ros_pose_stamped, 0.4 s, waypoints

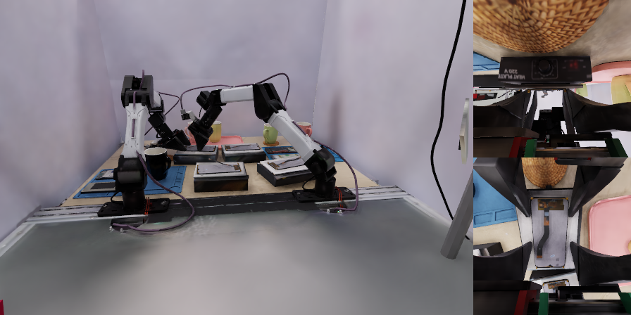R 406 111 72, 11 57 -82, 98 -17 1, 85. L 417 184 60, -10 -54 -83, 98 -18 0, 75. Camera -662 72 419, 93 -11 -36, -12 -99 0
right_pose: {position: {x: 0.4059, y: 0.1108, z: 0.0723}, orientation: {x: -0.729, y: -0.614, z: -0.236, w: 0.190}}
right_gripper: {position: 0.0849}
left_pose: {position: {x: 0.4169, y: 0.1838, z: 0.0604}, orientation: {x: 0.735, y: 0.614, z: -0.222, w: 0.182}}
left_gripper: {position: 0.0750}

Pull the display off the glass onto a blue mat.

right_pose: {position: {x: 0.4048, y: 0.1099, z: 0.0726}, orientation: {x: -0.731, y: -0.613, z: -0.233, w: 0.190}}
right_gripper: {position: 0.0854}
left_pose: {position: {x: 0.4169, y: 0.1854, z: 0.0585}, orientation: {x: 0.737, y: 0.616, z: -0.218, w: 0.176}}
left_gripper: {position: 0.0615}
